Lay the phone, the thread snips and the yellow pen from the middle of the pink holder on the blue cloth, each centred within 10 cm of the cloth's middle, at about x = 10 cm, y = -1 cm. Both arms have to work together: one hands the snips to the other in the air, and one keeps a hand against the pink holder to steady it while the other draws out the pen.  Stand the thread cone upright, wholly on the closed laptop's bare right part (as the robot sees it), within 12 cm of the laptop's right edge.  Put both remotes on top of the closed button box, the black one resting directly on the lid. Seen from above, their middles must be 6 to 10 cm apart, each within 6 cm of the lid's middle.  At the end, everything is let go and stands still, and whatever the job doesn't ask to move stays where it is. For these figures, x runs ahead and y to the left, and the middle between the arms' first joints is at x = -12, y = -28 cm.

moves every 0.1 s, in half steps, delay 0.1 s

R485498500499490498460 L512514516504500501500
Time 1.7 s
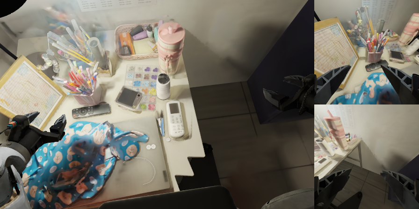C568 R593667334460558571587499550080e587652221 L418669309513559580599497487079e443653188

R470496498495482495460 L525528530508498500500
R453492497495472490460 L535536537511498499500
R443490496495466488477e558462508 L535536539511498499500
R441490496494464486489e566454515 L535538539511498499500
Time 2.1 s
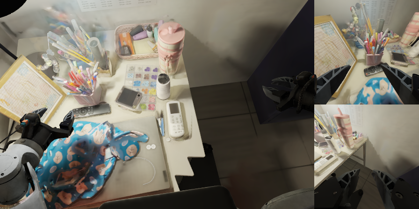C568 R585665333453562563579497562031e592649223 L423674315511554584599499488079e448655190

R442496492492464485500 L535538539511498499500
R440492493493464488500 L537538540509500498500
R440488497493462488500e557448539 L537536540511500499500
R440488497493462488500e562438545 L533534538511498499500
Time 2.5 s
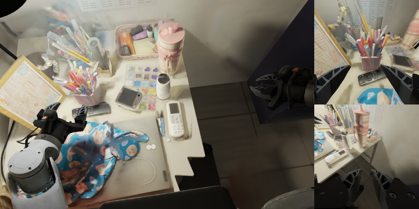C568 R573663332444569546560495580025e603641228 L429681323510547588599500489079e454656193

R445492495494464486500 L532536534509498498500
R443492496494464486500 L519520520
R442490498495464488500e540436563 L507508506
R442488500496464486500e537428567
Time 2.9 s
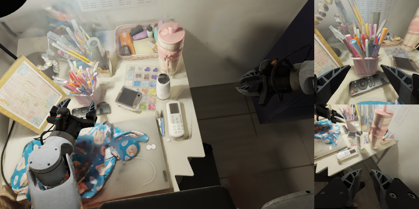C568 R561661331441576527536495593025e612630239 L434687328509542590599500490079e458657196

R447492497496464484500
R444488499499464487500
R441486502499464487500e497464576
R441484504502464486500e486474577
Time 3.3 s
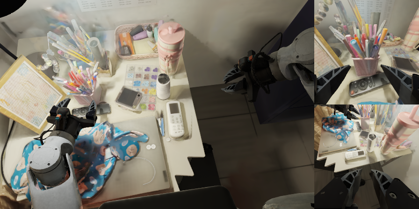C568 R549660330443582510510496599025e615620253 L434687329509542590599500490079e458658196

R443484504504464485500
R436482507506464487500
R432484504505464489500
R434484504507464490500e465478571
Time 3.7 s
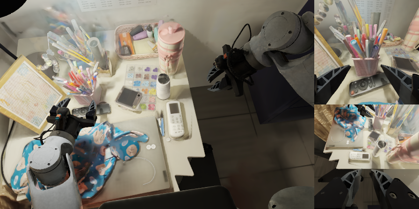C568 R537658329452588497484495599025e610618268 L434687329509542590600500490079e458658196

R434486504508464488500e470458568
R440488506508464486500
R438486505510464488500
R438488505512466487500
